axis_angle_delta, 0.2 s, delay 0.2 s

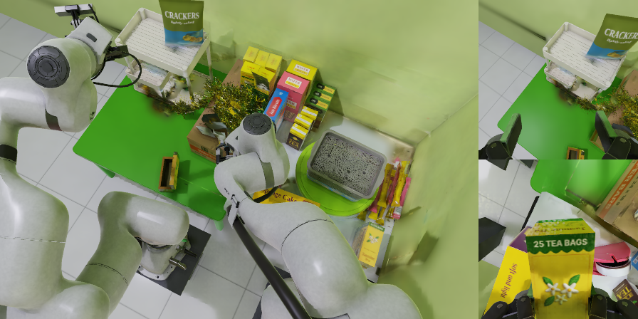R 281 41 228, -2 -1 -100, 86 51 -2, 54. L 317 509 543, 58 40 -71, 57 -82 1, 91. Camera -68 -78 1239, 35 17 -92, 43 -90 0

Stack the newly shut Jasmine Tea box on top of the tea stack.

right position: 0.2 -7.0 0.1; rotation: 0.00 -0.06 -1.00 16.6; gripper: 5.4
left position: 0.0 0.0 0.0; gripper: 9.1
